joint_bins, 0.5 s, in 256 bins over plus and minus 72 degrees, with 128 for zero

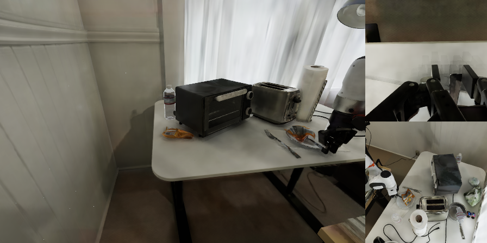R joints -15 9 9 -166 -41 175 39, 306 21 30, -2 -2 -100, 7 100 -2, 33. Camera -81 684 413, 87 -17 -46, -19 -98 0

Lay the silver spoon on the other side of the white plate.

128 128 127 128 127 129 129 93
